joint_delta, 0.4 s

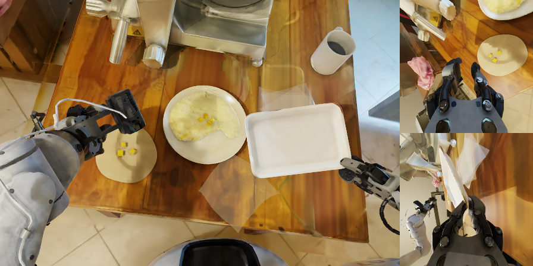R joints -124 -57 98 -125 0 10 31, 316 -201 86, 69 54 -49, -18 -53 -83, 4. L joints 106 -47 -97 -122 87 -38 -35, 396 322 127, 67 -21 -72, -73 -40 -56, 21. Camera 151 197 698, 36 -12 -93, -4 -99 11

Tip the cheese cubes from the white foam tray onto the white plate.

R487508540583602472580496 L522562541488581506546499
